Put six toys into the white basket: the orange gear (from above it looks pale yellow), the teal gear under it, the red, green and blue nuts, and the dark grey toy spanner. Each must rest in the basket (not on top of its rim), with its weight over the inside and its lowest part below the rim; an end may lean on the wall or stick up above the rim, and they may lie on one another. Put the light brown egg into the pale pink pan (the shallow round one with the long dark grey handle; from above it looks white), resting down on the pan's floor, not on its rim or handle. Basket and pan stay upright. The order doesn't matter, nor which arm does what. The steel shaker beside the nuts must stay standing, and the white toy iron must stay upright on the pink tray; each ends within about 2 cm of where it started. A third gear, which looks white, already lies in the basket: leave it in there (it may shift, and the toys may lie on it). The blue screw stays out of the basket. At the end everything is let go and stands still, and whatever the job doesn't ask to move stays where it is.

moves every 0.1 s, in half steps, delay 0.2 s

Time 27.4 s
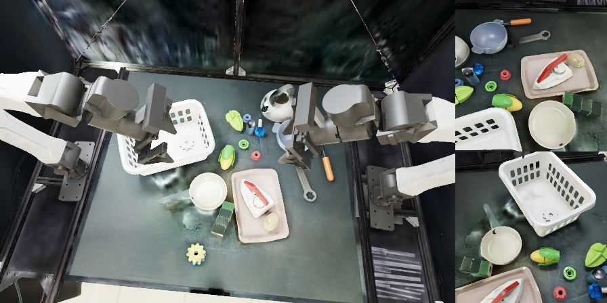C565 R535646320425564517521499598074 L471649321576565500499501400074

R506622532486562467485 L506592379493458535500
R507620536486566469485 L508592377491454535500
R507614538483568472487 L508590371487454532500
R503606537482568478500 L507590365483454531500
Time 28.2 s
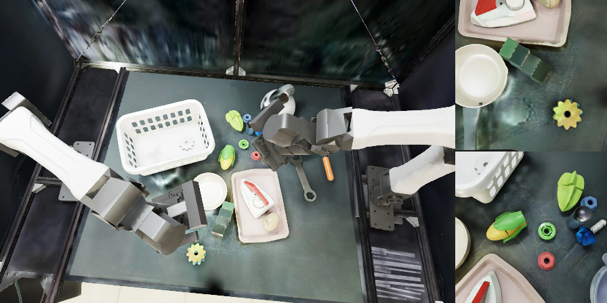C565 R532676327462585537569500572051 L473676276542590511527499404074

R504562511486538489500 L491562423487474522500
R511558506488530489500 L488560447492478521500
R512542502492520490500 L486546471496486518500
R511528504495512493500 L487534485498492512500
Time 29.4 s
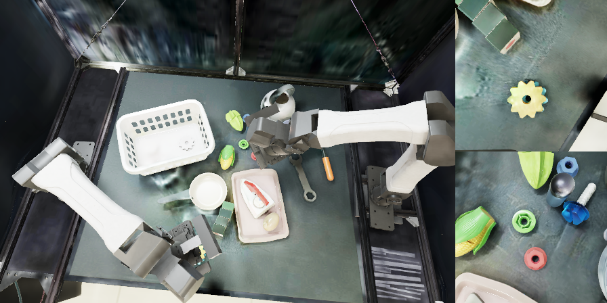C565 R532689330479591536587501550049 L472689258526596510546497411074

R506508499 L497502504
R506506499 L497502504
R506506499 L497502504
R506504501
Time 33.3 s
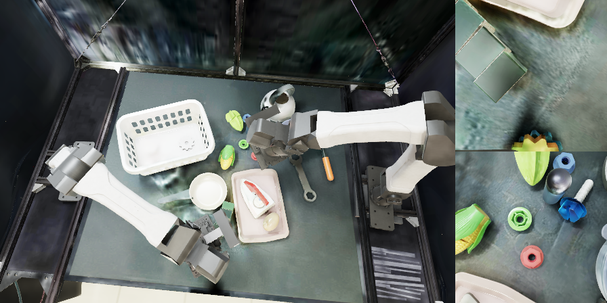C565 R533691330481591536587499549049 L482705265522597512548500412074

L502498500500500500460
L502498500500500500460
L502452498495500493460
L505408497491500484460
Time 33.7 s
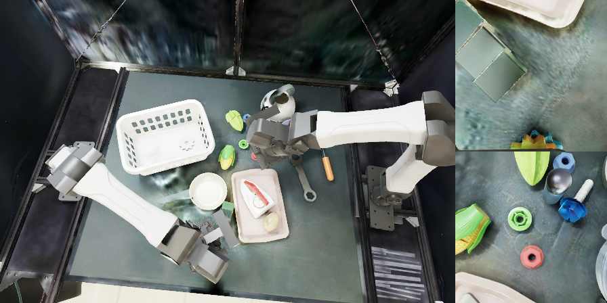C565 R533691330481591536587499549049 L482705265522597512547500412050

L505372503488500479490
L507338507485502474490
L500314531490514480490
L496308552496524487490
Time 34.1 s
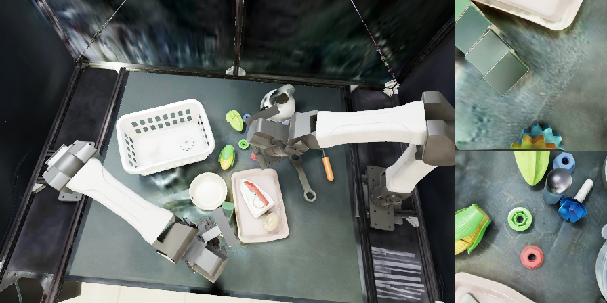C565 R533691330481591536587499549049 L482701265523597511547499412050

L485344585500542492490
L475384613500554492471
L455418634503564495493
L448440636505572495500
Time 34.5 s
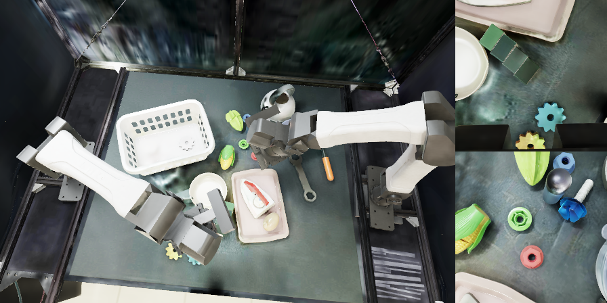C565 R533691330481591536587499549049 L479677274527596507535497406004

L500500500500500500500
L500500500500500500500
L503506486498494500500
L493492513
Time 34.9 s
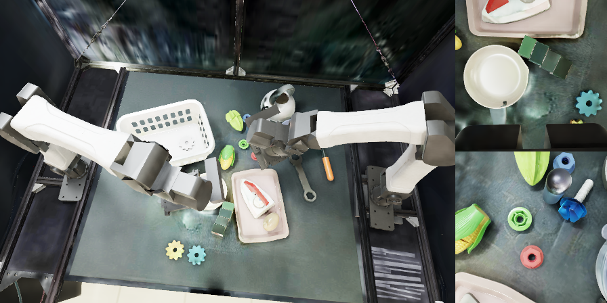C565 R533691330481591536587499549049 L475671289527596503517499401000

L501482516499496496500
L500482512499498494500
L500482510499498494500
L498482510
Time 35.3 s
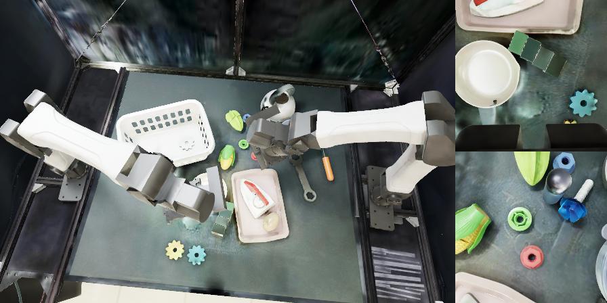C565 R533691330481591536587499549049 L474673287525597503517499401000

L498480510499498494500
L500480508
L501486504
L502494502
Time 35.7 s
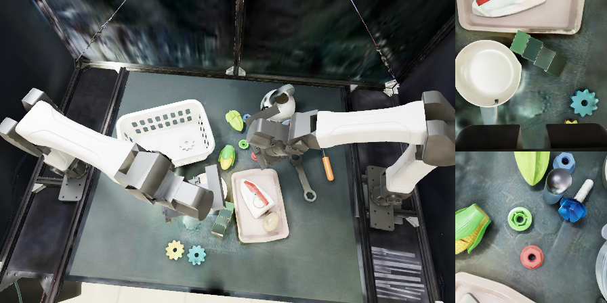C565 R533691330481591536587499549049 L474672288526596503518498402000

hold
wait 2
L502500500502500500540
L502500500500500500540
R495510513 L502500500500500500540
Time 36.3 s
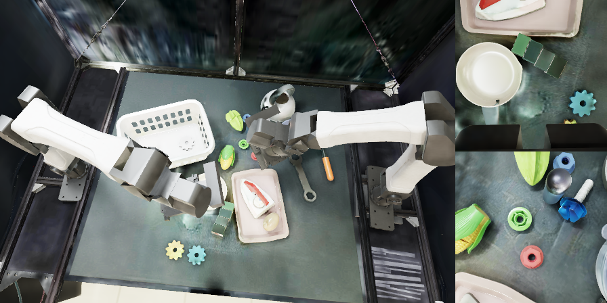C565 R533691330481591536587499549049 L474671288528596503518497402005

R489518524 L500500500500500500537
R480536541500500502500 L487490493499498496519
R474554550500498502500 L476482487498498489507
R477558544 L453508470499496494500
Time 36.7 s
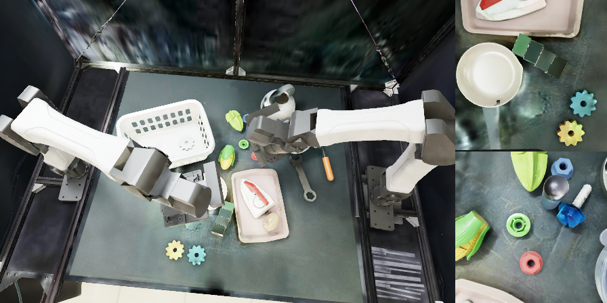C565 R532691332479590537588500548049 L474671288528596503518498402065

R485558534498494498500 L434536452500494498500
R491552516497494495500 L426562442503494507506
R495548505495494493500 L427574447504490511506
R499540496495494493500 L443576458505488513500
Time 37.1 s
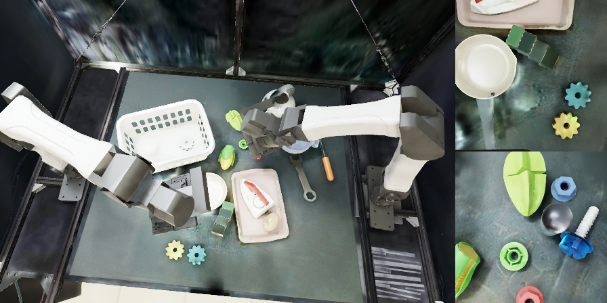C565 R528699341478589539589502546049 L467673284531595503516497401069

R495534493495494495500 L454580466507488514500
R495522493496494497500 L473560480506490511500
R497518493496496497500 L482546490506492511500
R497514493 L491532496505492507500
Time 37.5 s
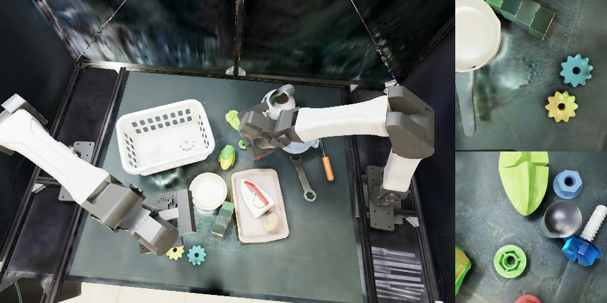C565 R528703341480590538588500547049 L459682277526596506518501402074

R497512493 L493524496503494505500
R495512493 L491524496503496507500
R495512493 L491524496503496507500
R495510495 L491522496503498505500
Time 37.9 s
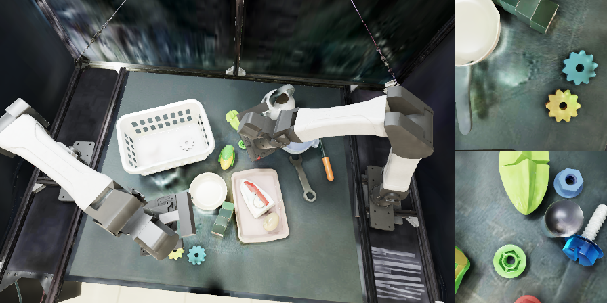C565 R528704341480591537588500548049 L458684277525597507520502402074

R495504497 L493514496
R495500497 L498506498
R496498499
hold
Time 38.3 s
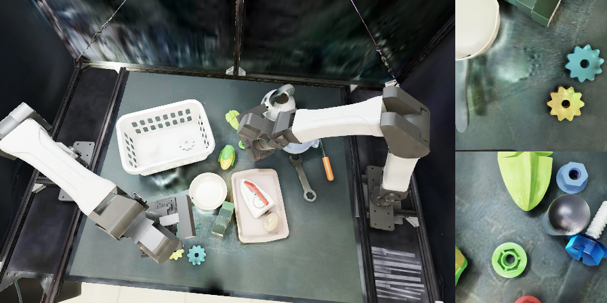C565 R528706341481591536588499548049 L457687276523597509521504402074

hold
hold
R498498500500500500460
R498498500500500500460
R498498502500500500465
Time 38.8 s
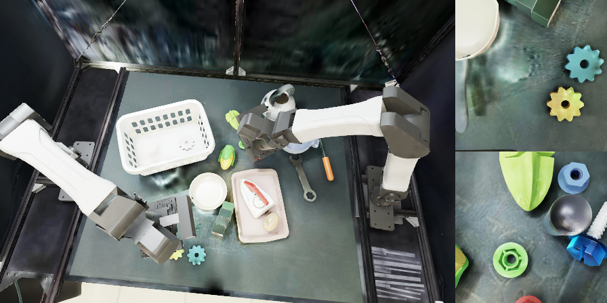C565 R528706341481591536587499549042 L457687276523597509521504402074

R498496502502500500475
R496460501502500509475
R495424503505500515475
R487386502510498522490
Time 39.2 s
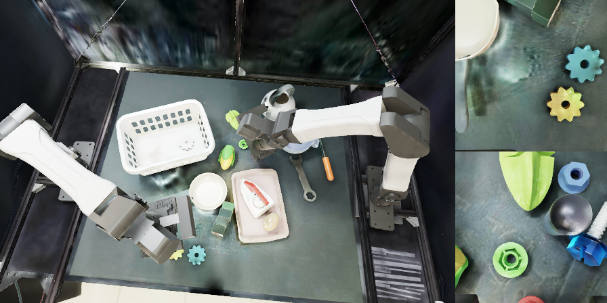C565 R528706341481591536587499549026 L457688276523597509521504402074

R473352503514496529490
R445360509516490520490
R422378513517484506490
R394390519524478505490
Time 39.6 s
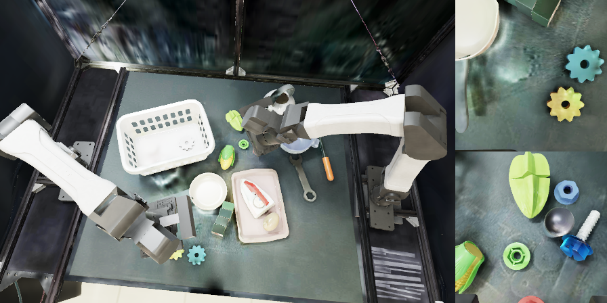C565 R528696341476590537587503549026 L457688276523597509521504402074

R379406525527474507490
R365414530532472515490
R354410534536470524490
R349432533537466528490 L507508493
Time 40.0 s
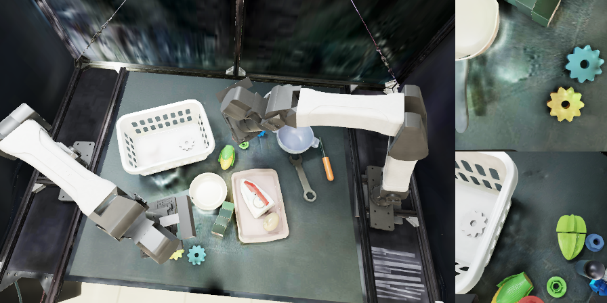C565 R510676343466584542581504558026 L457688276523597509521504402074

R347458528535464527490 L513518486498500500500
R356506524532464523490 L526536475496500497500
R359540521531466520490 L533546466493500495500
R373576523525466515490 L535554460493500495500
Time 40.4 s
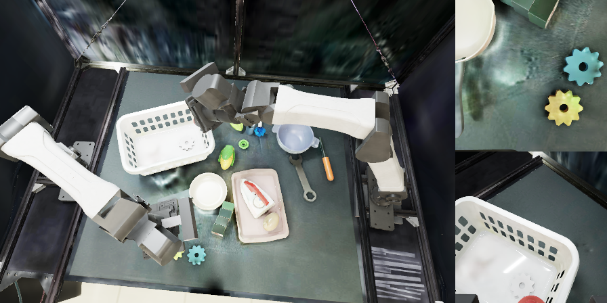C565 R479663349440564548567508574026 L458690275523597508521503402074

R382592527524468515490 L530556461493502495500
R422626521518474504490 L519552467
R456652516512480492490 L511544474
R489634514507488487490 L501538486
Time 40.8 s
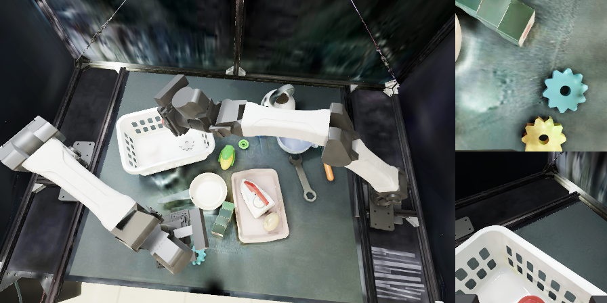C565 R456676353424548545553505584026 L466699269528596505521498402074

R505610517503494486490 L500530492499500504500
R509570514500498490490 L497522495
R506544509499498494490 L494520499501498506500
R505528505 L492516500
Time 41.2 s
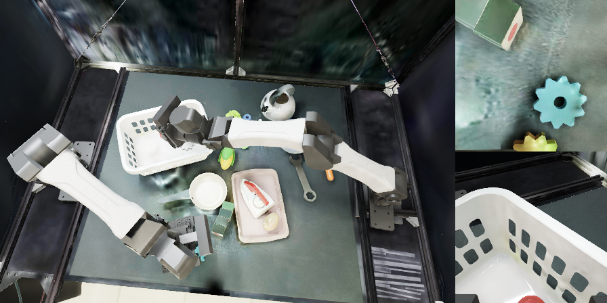C565 R452695353423549541547500588026 L468705267528596505520499402074

R507524505 L492510500
R507520507 L494502499
R509522508 L495500497
R509522508 L495500497
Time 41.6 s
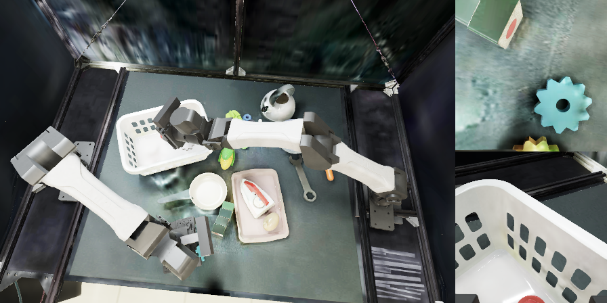C565 R452697354423549541547500588026 L468708267527596506520500402074

R509522508 L495500497
R509522508 L495500497
R507520505 L496500497
R505516503 L497500495
R504510501 L498500498
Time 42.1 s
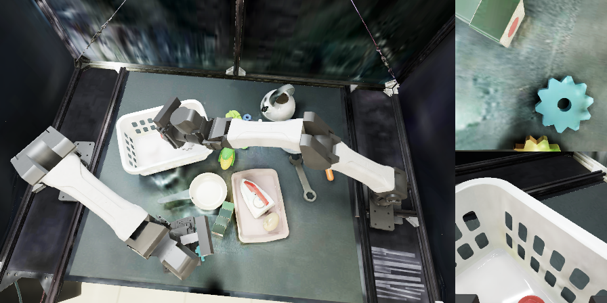C565 R452698355423550541547500588026 L467708268527596506521500402074

hold
hold
R498494498
R498496500
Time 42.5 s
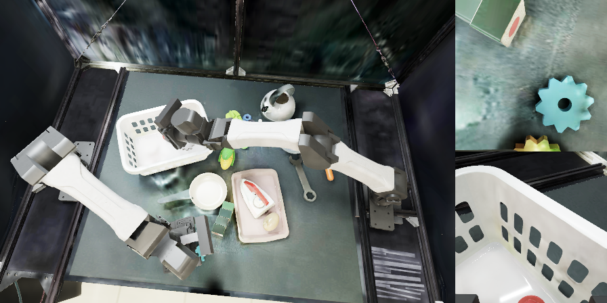C565 R453701355424551541547499588026 L467708268526596506522500402074

R498496500
R498496500
R498496500
R498496498
R498496498
R498496500
R498496498500500500519 L500498498500502498460
R498496500500500500519 L500498498500502498460
R498494500500500500518 L502498500500500498460
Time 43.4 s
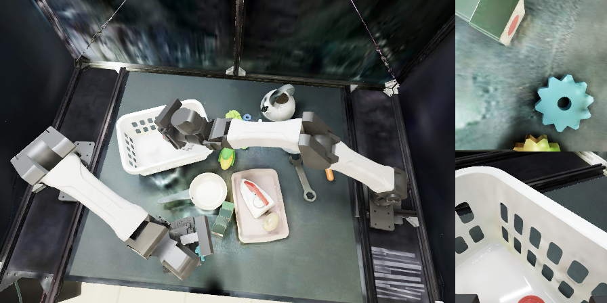C565 R453700355424551541547499588026 L467708267526596505522500402066

R498494498 L502498502500500498460
R496420499504500513500 L502498502500500498460
R493346503507500526500 L502498502500500498460
R495322495507500528500 L493466496499502494490
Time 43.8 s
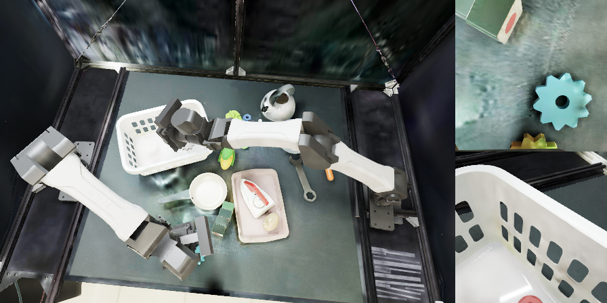C565 R453701355424551541547499588043 L467708267525597505521499402050

R494302489508500530500 L484434491496502489490
R509300475507504528500 L469420490498502491490
R529318465504506521500 L465412493498502491490
R569348451500514512500 L451406509500504492490
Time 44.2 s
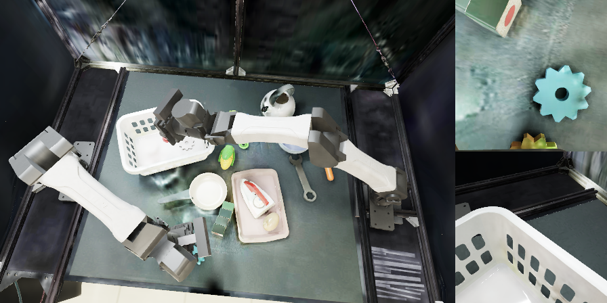C565 R452688355421545542547501588043 L465707267524597505520500402050

R598368438494522509500 L442400523500510490490
R628404434489530502500 L447390561496522481490
R644430435486534497500 L452390594491534474490
R651460441485538495500 L465402625495548474490
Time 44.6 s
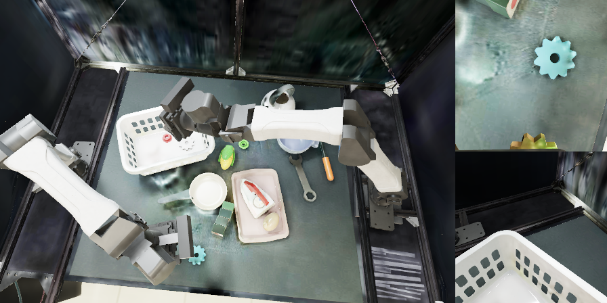C565 R463667347421542545551502586043 L455692267526596503515500401050

R652478445485540493500 L480416641499558475490
R650494446483540493500 L486436642502568480490
R648498446482540496500 L482450639506576483490
R643502447482540498500 L482462629505578485490
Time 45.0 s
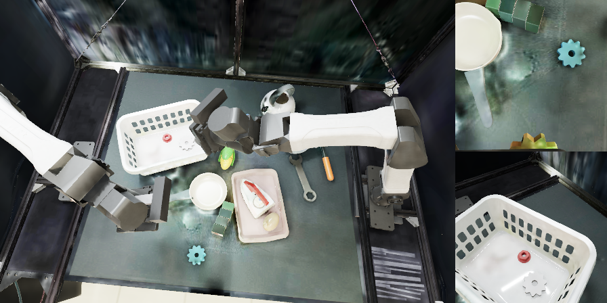C565 R487666336434554552563501578043 L451675287539592493496495400050

R641506447482540500500 L480470620503580486490
R637512446481540502500 L487476605501578484490
R636518444479540504500 L495478595500578482490
R634522443479542504500 L503500588495576485490
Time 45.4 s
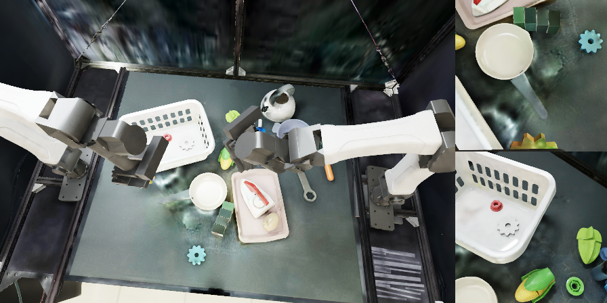C565 R512672326451567556574498567043 L450668311543589483468497405050

R630524441476542505500 L513516586493576486490
R627526438476540507500 L524532582491576484490
R625530437474540507500 L527538581490576478490
R620532439474540509500 L527568569487576475490
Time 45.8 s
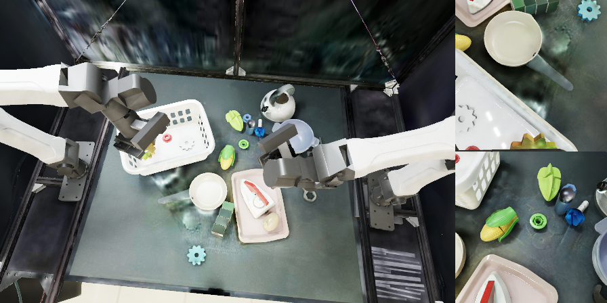C565 R537679316468577556584496554043 L449670328535588469443493418050

R614534439472540509500 L527596557487576475490
R599530444474536509500 L528608532488566477490
R584526450476534509500 L524606515490552478490
R561516459479528512500 L514584491493538482490
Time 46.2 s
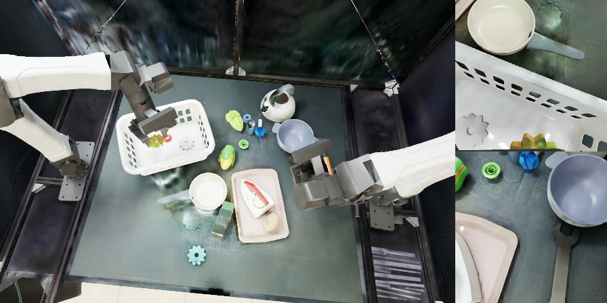C565 R559685307481583552592496540043 L452684341524584452420489441050

R547510469484522511500 L508566479494526489490
R524512482491518504500 L500546480497516493490
R512518492496514497500 L498536481496508497490
R506516499501510496500 L493522486
